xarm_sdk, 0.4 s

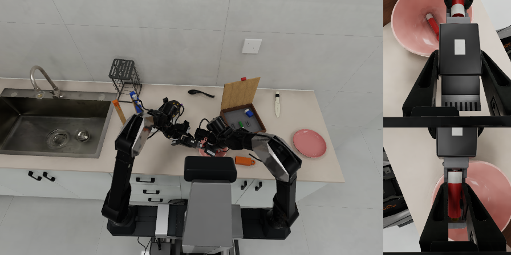R 292 -20 149, 26 47 -84, 94 -33 11, 13. L 318 50 139, -21 -79 -57, -94 32 -10, 37. Camera -172 47 1051, 53 0 -85, 2 -100 2
right.set_servo_cartesian([292.2, -19.9, 148.7, 172.7, -31.9, 74.3])
right.set_gripper_position(107)
left.set_servo_cartesian([318.2, 49.9, 138.9, -170.2, -54.4, -117.0])
left.set_gripper_position(303)

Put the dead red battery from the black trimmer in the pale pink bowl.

right.set_servo_cartesian([307.0, -38.5, 173.2, 172.3, -32.4, 74.6])
right.set_gripper_position(0)
left.set_servo_cartesian([319.0, 50.2, 138.2, -170.1, -54.0, -117.0])
left.set_gripper_position(0)
